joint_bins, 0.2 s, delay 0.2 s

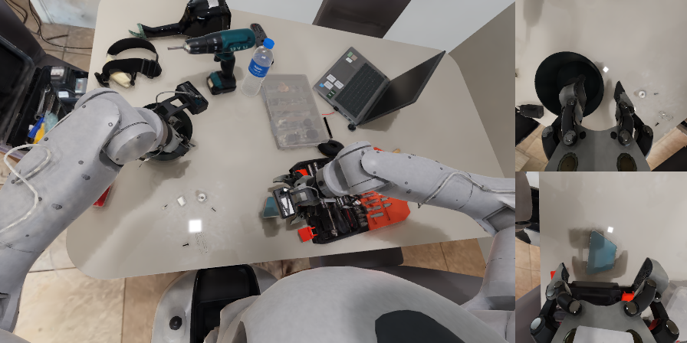R joints 2 -41 -17 -116 -25 -33 47, 292 -72 59, -11 41 -91, 97 26 0, 121. L joints 51 -38 -54 -107 28 -14 -66, 449 198 107, 35 -39 -85, -75 -66 0, 49. Camera 162 191 705, 31 -28 -91, -8 -96 27

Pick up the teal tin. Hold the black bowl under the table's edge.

121 126 125 131 117 131 122 171 135 126 132 135 136 124 140 76
